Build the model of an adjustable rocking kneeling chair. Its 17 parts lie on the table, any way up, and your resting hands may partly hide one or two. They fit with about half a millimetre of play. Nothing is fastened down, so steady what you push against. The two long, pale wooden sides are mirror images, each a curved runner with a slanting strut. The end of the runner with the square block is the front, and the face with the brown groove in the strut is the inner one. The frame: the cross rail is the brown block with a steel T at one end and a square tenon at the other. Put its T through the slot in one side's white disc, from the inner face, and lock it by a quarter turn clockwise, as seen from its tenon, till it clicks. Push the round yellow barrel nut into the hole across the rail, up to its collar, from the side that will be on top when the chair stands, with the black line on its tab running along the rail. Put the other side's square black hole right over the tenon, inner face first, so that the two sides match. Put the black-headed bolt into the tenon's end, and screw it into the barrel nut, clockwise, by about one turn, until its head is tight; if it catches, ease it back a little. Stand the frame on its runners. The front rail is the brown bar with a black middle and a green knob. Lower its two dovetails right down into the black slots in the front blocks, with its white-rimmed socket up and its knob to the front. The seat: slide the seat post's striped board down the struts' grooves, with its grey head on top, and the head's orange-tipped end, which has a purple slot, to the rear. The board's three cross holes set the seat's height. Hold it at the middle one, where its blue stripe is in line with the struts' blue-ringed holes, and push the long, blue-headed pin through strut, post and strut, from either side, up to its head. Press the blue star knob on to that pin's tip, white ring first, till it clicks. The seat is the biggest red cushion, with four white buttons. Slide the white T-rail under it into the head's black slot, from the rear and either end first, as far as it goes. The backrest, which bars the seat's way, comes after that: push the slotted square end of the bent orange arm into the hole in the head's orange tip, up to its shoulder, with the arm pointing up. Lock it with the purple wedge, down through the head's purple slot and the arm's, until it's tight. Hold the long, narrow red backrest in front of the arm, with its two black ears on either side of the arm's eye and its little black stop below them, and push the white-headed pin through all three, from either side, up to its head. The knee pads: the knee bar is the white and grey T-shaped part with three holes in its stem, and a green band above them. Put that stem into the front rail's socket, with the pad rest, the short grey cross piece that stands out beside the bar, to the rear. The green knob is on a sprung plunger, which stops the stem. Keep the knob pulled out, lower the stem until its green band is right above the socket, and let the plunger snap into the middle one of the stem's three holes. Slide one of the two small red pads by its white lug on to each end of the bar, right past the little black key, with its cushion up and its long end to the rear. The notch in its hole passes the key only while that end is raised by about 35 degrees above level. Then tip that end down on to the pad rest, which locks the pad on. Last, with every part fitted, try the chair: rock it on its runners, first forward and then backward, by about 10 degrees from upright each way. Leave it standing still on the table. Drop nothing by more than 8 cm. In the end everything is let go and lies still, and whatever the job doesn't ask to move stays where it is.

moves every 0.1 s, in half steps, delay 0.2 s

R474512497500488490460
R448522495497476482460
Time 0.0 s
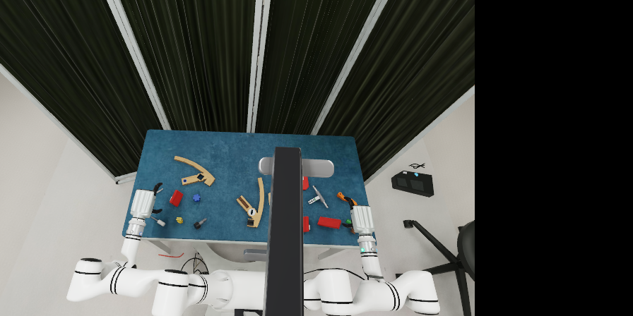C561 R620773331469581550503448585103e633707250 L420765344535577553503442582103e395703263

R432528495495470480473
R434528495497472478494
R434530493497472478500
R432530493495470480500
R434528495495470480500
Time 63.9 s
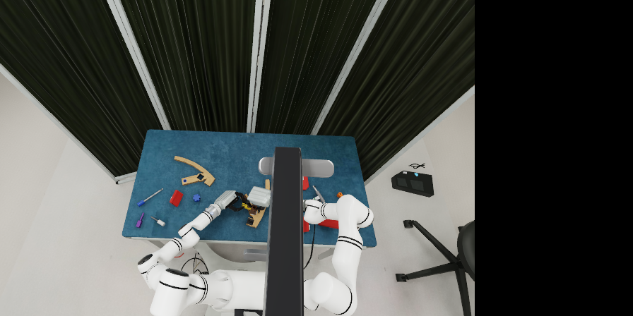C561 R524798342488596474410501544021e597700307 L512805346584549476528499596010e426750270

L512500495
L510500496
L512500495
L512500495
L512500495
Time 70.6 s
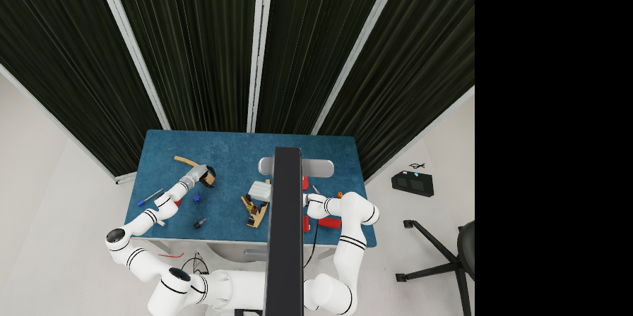C561 R524788345488596474410501544043e597691306 L471786373567572484505518598055e407717287

L455510524503490518500e504492510
L455522520505492522500
L449534518507488528500
L461528514505488520500
L463530514505488520500
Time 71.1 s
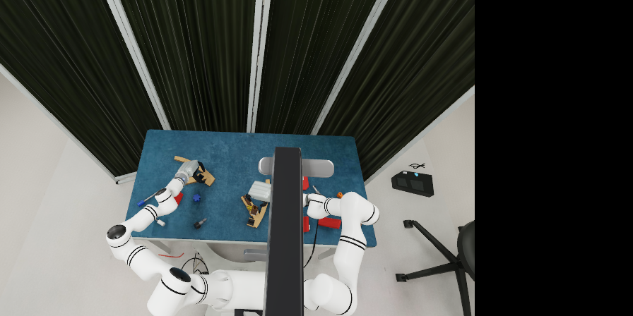C561 R524788345488596474410501544043e597691306 L458790380553585492492514599055e409717289

L453536520507486526500
L461530514507488522500
L467526512507490518500
L467524514505492518500
L467526512505490518500
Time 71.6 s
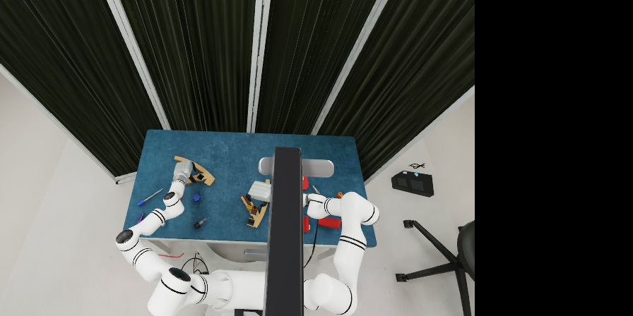C561 R524788345488596474410501544043e597691306 L448798384535594502479506598055e414728288

L476518509505492514500
L490520506502496508500
L494520504
L502518504
L504514504502500502500
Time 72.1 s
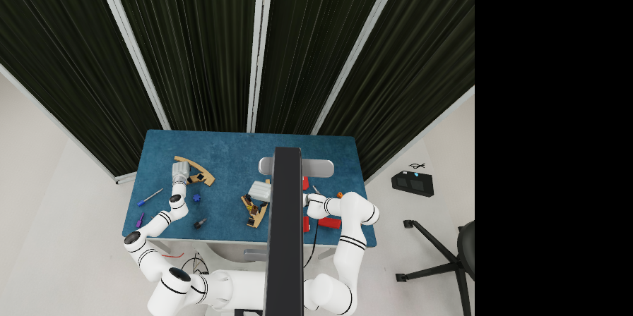C561 R524788345488596474410501544043e597691306 L443804386527596506474501597055e418733288

L502512504
L502514502
L500514502500498502500
L504508502
L504502502
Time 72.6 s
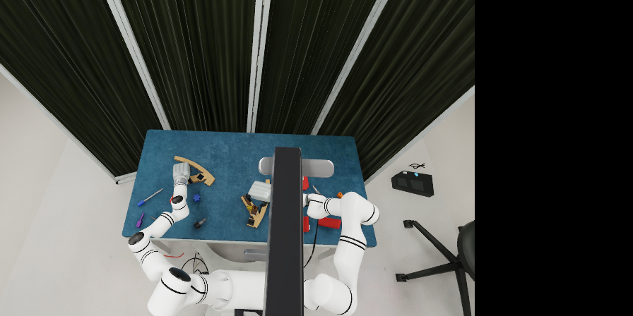C561 R524788345488596474410501544043e597691306 L443807386525597507474500597055e420735288

hold
hold
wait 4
L504514500
L506526498
L510528498
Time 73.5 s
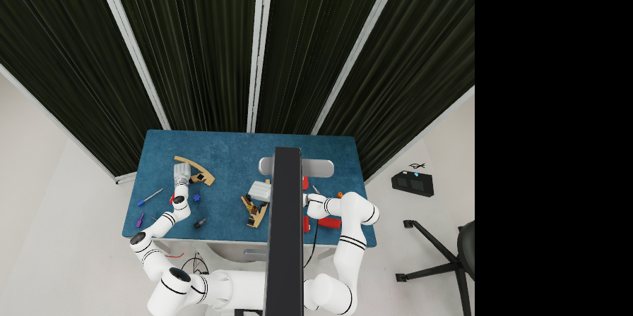C561 R524788345488596474410501544043e597691306 L443809386525597507473500596055e422737288

L508516500
L506512502
L506512502
L506514500
L506514502
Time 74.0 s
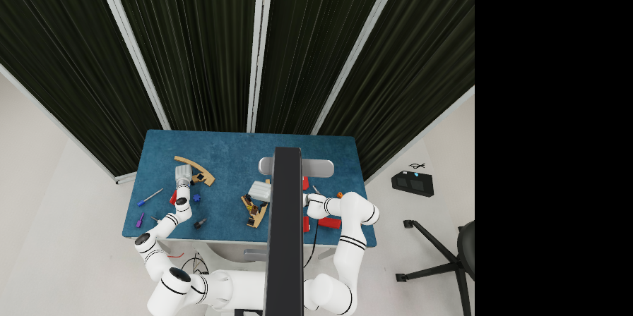C561 R524788345488596474410501544044e597691306 L444813386525597507473500596055e424739288

L506514502
L508512502
L506506500
Le496494506
L502498500500500500460e496492506
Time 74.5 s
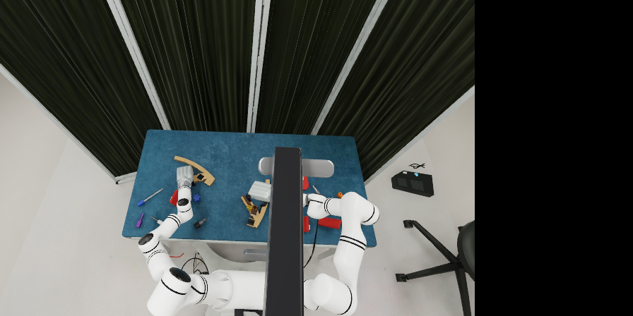C561 R524788345488596474410501544044e597691306 L445816386525597507473500596056e426741288

L500498500500502502460
L500500500500502500462
L500500500500500500470
L500500500500500500470
L500500500500500500470
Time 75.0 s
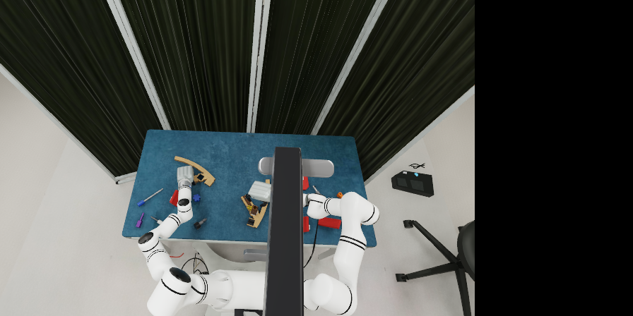C561 R524788345488596474410501544044e597691306 L446816386525597507473500596035e426740288

hold
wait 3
R530500501 L502478500
R560498503 L502456500
R570500507 L496452500
R570500507 L502458492500504500490
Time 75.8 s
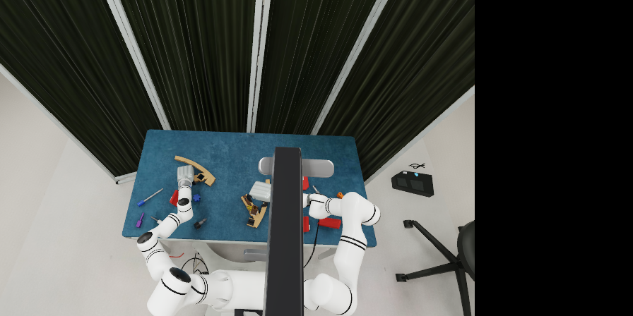C561 R529788345488596474410501544044e599690305 L447812387526596507474500597035e424738289

R572498505 L517458487500512500490
R568500505 L519462487500512500490
R566498503 L527466481500516502490
R570498503 L541468474498522502490
R570500505 L543472476498524500490e476464505
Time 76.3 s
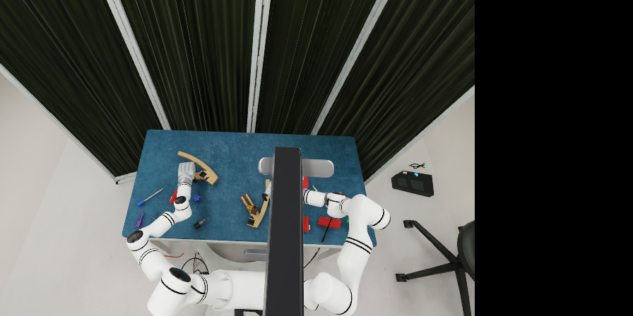C561 R547787346488596474410501544044e604689302 L453801383526596504486500599035e417731289

R568498503 L543470476500524500490
R570496503 L547468474500526502490
R568500503 L547470476500524500490
R566500501 L545470476500524500490
R570500501 L549468474500528500490
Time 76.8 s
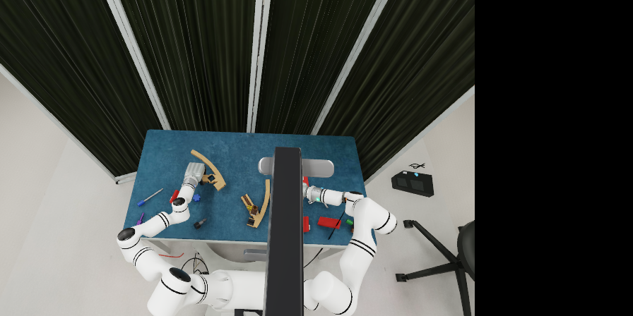C561 R563787347488596475410501544044e608691300 L464794377526596498506500600035e412724289

R564502499 L549470476500526500490
R564502499 L547474476500524500490
R568500499 L551474474500526502490
R566502499 L549476476500524500490
R532504494 L551482476500526500490
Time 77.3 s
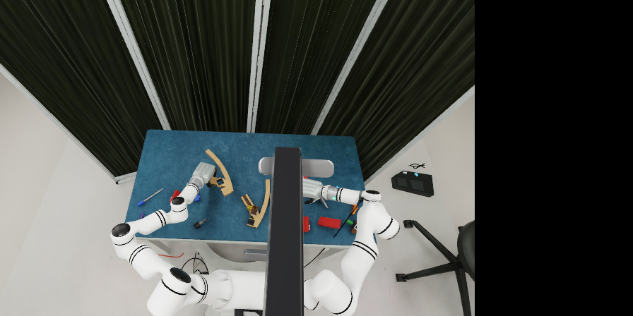C561 R580785348488596475411501545044e611696298 L477786371525596492528500596035e410716292

R506504496 L557490471500530500490e509468522
R498502496 L547492476500526500490
L545500476502526502490
L551506474502528502490
L549506476500524500490
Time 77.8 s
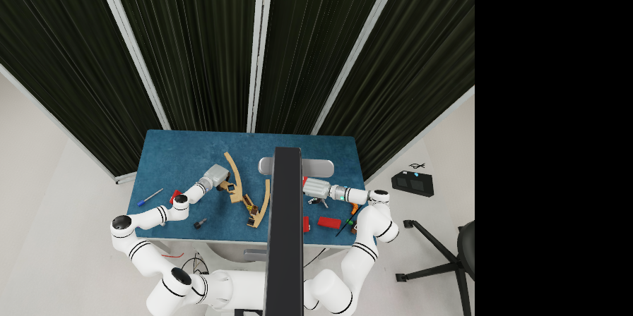C561 R584786348489596475410501544044e613700297 L490784364523596487551500586035e413710297

L551508476500524500490
L555512473500528502490
L549510474500526500490
L549508476500526500490
L551512474500528500490
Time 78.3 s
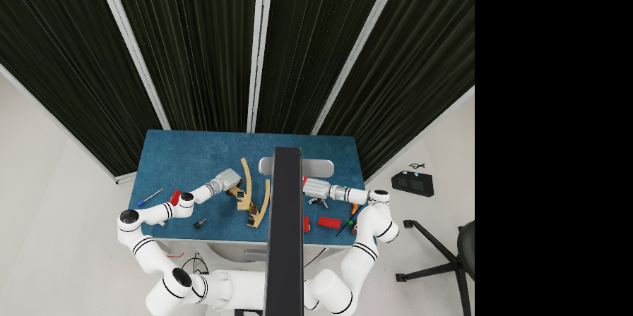C561 R584786347489596475410501544044e613700297 L503786358520596482568500574035e417709301

L551508474500524498490
L543508476500520500490
L535508482500518502490
L535506482500518500490
L527506487500514500490
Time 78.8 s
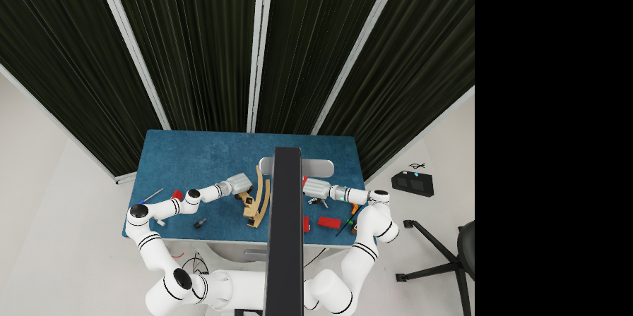C561 R584786347488596475410501544044e613700297 L513788353516596479580500560035e423710305

L521506489500512500490
L514504491500508500490
L508508494
L506512498502504500490
L506514498
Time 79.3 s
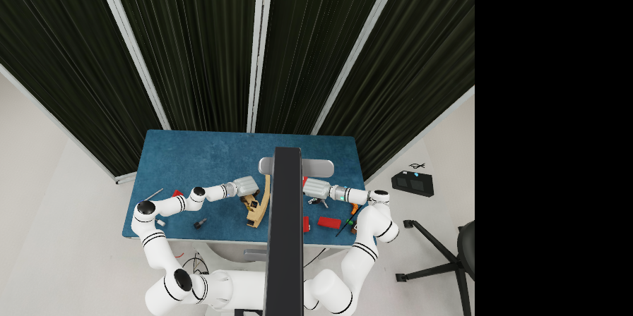C561 R584786347488596475410501544044e613700297 L518789350514596477585500553035e427710308

L506512496500504500490
L508512496
L506508498
L504504498
hold
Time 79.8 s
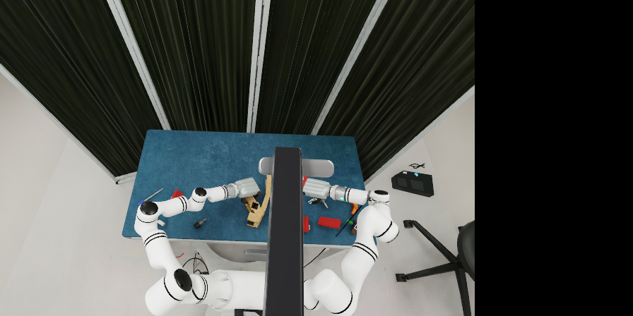C561 R584786347488596475410501544044e613700297 L519792349514596477586500550035e428713308

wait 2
L500504502
L500508502502502498490
L500510500
L500508498
L502506500
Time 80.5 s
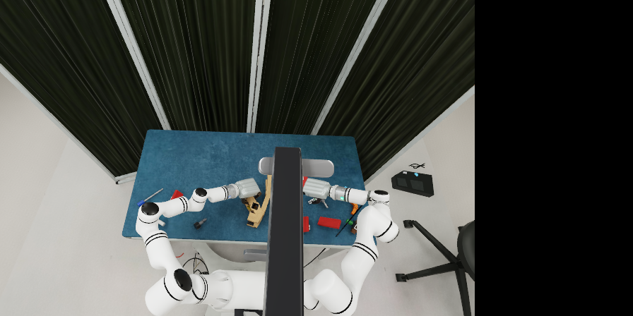C561 R584786347488596475410501544044e613700297 L519794350514597478587499549035e428714308

L502506502
L500510500
L500512500
L500508500
L500508500
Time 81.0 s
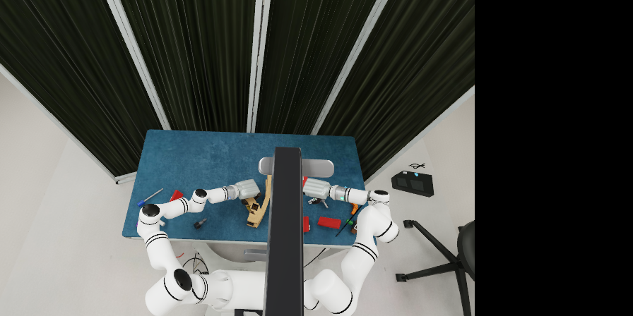C561 R584786347488596475410501544044e613700297 L519796350514597478587499549035e429717307

L500510500
L500510500
L502506500
L500504500
L500500500
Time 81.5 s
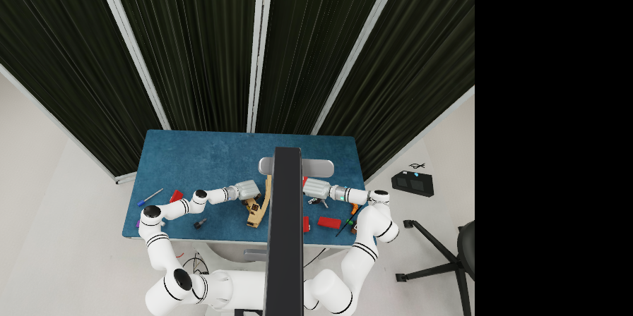C561 R584786347488596475410501544044e613700297 L520798350515596478587498549035e429719307

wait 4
L500500500500500500534
L500500500500500500534
L500500500500500500523
L500500500500500500506
hold
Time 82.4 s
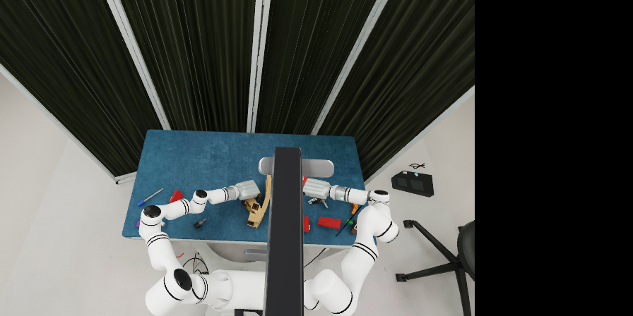C561 R584786347488596475410501544044e613700297 L520798350514596478587498549055e429718307

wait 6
L496476506
L492450510
L482446509502506502482
L474458499504514506482
L463474484506526508492
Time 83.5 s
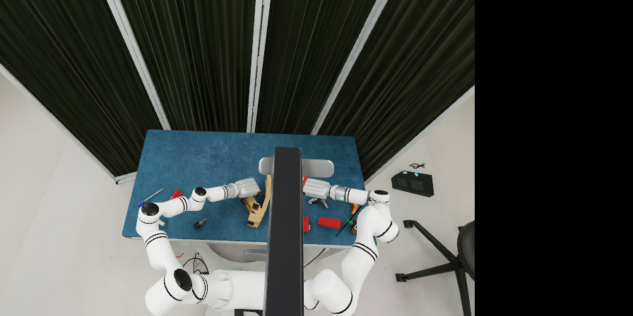C561 R584786347488596475410501544044e613700297 L518790351513597478588499547049e427711308

L457482472508534510500
L450490468511536512500
L450488466511536514500
L450488466511536514500
L452488466511536512500
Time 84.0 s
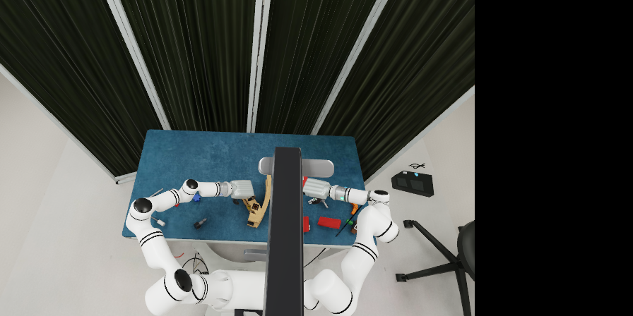C561 R584786347488596475410501544044e613700297 L506786343498599485598505519044e424701308

L452490466509536512500
L450490466509538514500
L450492468511538514500
L452496466511536512500e490484492
L452506466509536512500e490494492
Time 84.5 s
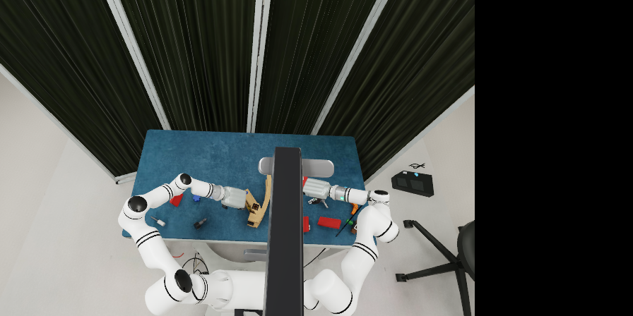C561 R584786347488596475410501544044e613700297 L496784336485599495598515491044e423695307

L452514466511536512500
L450526468511536512500
L450534464509536512500
L450540464509536514500
L452540462509536514500
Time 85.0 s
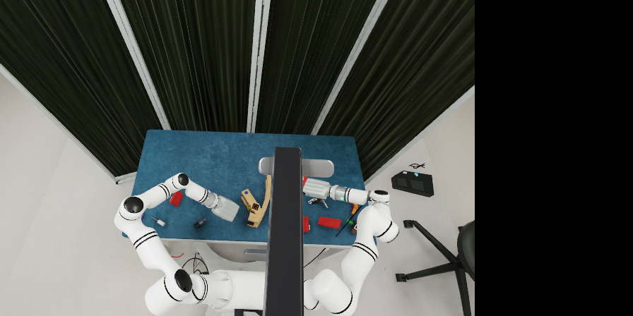C561 R584786347488596475410501544044e613700297 L483788328476596512588527462044e421693306

L452542464509536514500
L452542464509536512500
L456538466507534512500
L463532472506526510500
L473524479506522508500
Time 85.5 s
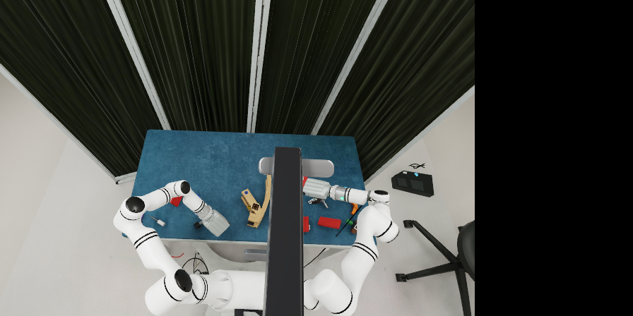C561 R584786347488596475410501544044e613700297 L471799319471592528569540439044e421694306

L483514489502512504500
L486512493502510504500
L486512491504512504500
L487514487504512504500
L490510492502508502500
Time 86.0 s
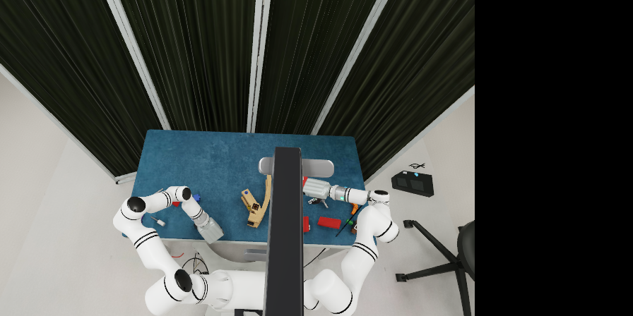C561 R584786347488596475410501544044e613700297 L466803315471589535558545432044e421694306

L490508494502508502500
L490510492502508502500
L490510490502508502500
L490510492502508502500
L496506494
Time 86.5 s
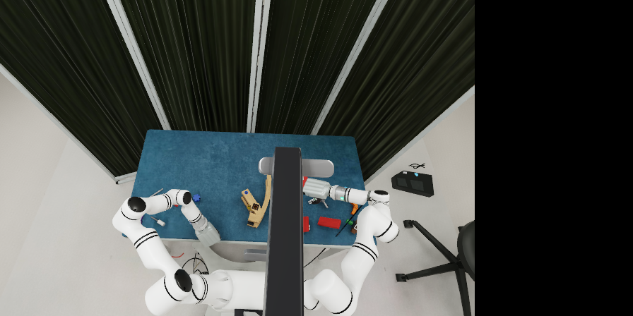C561 R584786347488596475410501544044e613700297 L463805313472588539552548429044e421694306

hold
hold
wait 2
L485506523
L472510539500498500500
L472508537
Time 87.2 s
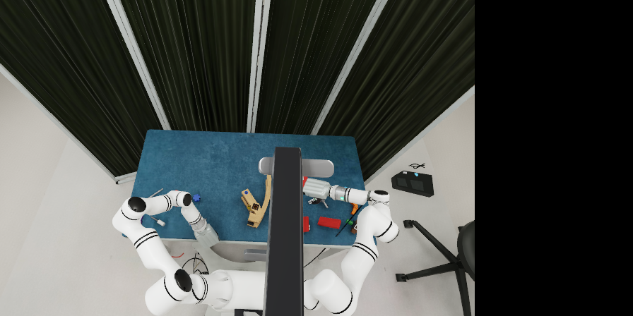C561 R584786347488596475410501544045e613700297 L460807316472587541549549428044e421696306

L483512521
L487516519
L491516516
L494510510
L498510506
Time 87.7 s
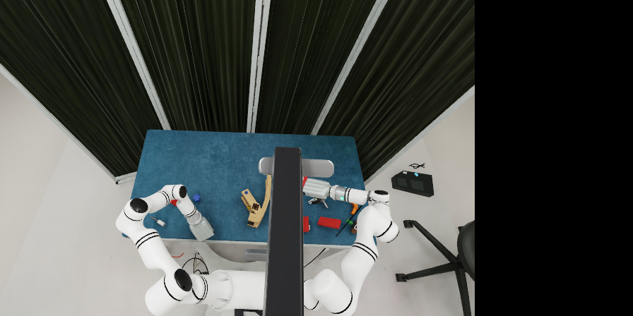C561 R584786347488596475410501544045e613700297 L456810322472587540550549429044e422700306

L498512504
L498512504
L496512504
L496512504
L498510502
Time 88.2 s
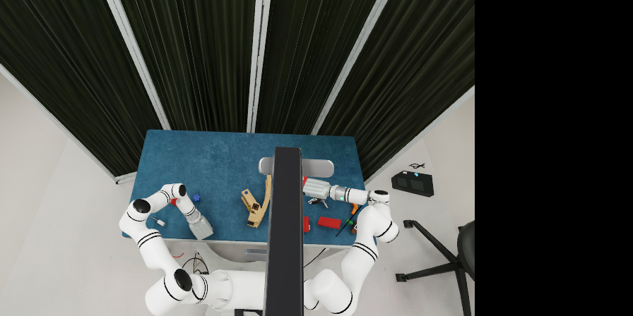C561 R584786347488596475410501544045e613700297 L455813324472587540550549429044e423703307

L500506500
hold
L500502500500498500460
L500502500500498500460
L498500500500498500475
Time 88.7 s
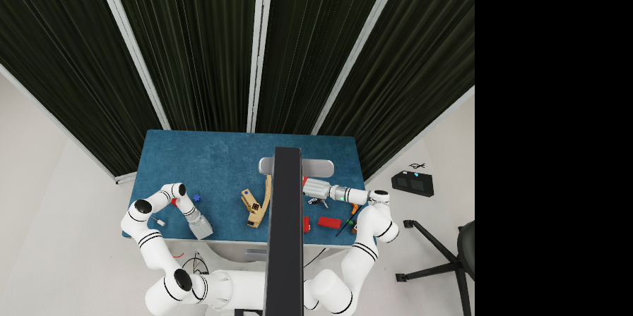C561 R584786347488596475410501544045e613700297 L455814324472587540551549429031e423703307

L498500500500500500475
L498500500500500500475
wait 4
L500470500
L500440500
L506438504500490500490
L510452502500482500490
L518472499502474500490
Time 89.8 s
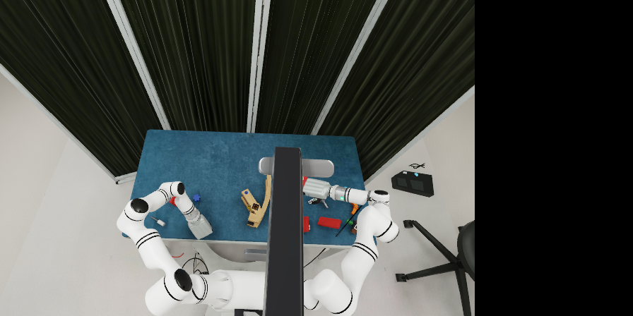C561 R584786347488596475410501544045e613700297 L455805323469587538554548431031e421698306

L522484499502466502490
L522492497502462502490
L520492497502462500490
L520492497500462500490
L520494497500462502490
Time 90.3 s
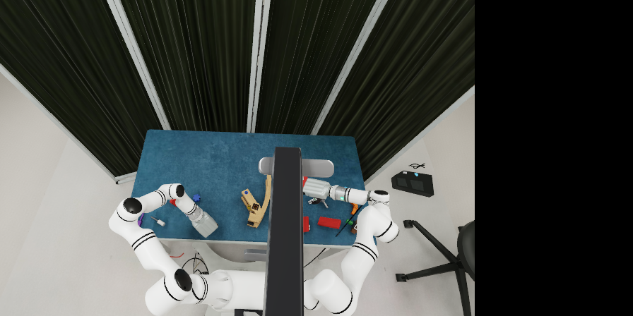C561 R584786347488596475410501544045e613700297 L460802322459587528570550448031e419691304

L522494497502464502490
L522492497502464502490
L520492499502464502490
L522492499502464502490
L522492497502462502490
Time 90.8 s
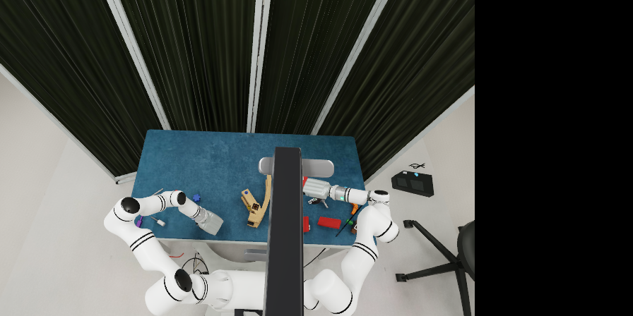C561 R584786347488596475410501544045e613700297 L465800320450586511582551475031e420686304

L522492497502462502490
L520492499502464502490e522476509
L520492501502464502490e531474511
L520492501504468502490
L520492499502464502490
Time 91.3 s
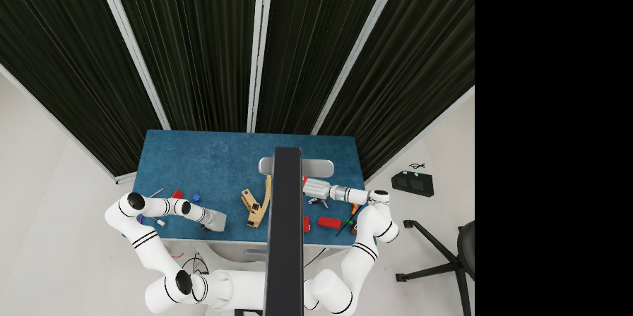C561 R584786347488596475410501544045e613700297 L470799318448585493585552504031e426680306

L522492499502462502490
L522492499502462502490
L524492501502466498490
L526490505500466496490
L531486513500466490490
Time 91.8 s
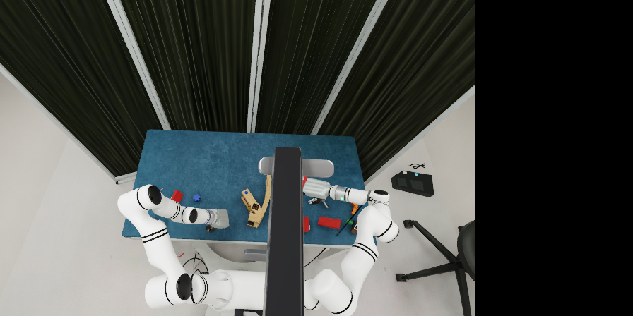C561 R584786347488596475410501544045e613700297 L475797317452585477579553532031e437674309

L535484516501466486490
L539480524501466482490
L541478528501468480490
L542478532501468478490
L542478532501468478490
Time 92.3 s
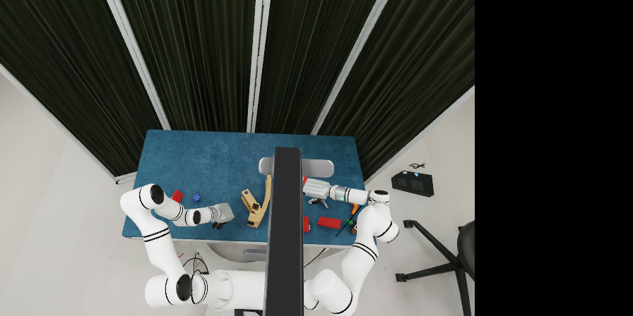C561 R584786347488596475410501544045e613700297 L485792322475590464571542556031e436674309

L540478532501468478490
L542478532501468476490
L541478528501470476490
L541478528501470478490
L543478528501468478490
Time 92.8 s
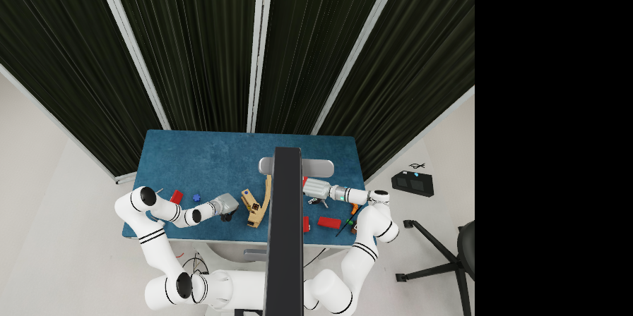C561 R584786347488596475410501544045e613700297 L495787329501593462561529573031e432678309

L543480526501468476490
L543480518499470476490
L541482512499472476490e498534508
L526488507499484484490
L522492501501488486490
